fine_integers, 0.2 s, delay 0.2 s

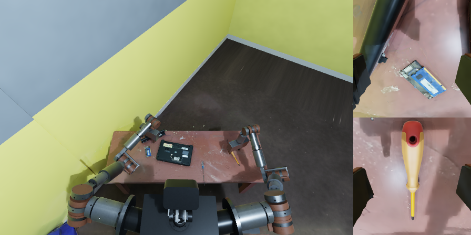R 493 -419 63, -1 -1 -100, 41 -91 0, 72. L 562 226 80, -3 6 -100, -47 -88 -4, 71. Camera -129 12 1384, 57 1 -82, 3 -100 1
49264,-41873,6274,30681,6543,-107,7200,56170,22591,7994,-29952,7504,638,7145

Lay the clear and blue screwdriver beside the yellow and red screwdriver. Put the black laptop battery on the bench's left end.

49247,-41869,6263,30677,6550,-112,7200,59508,21994,8133,-28252,13150,381,7200
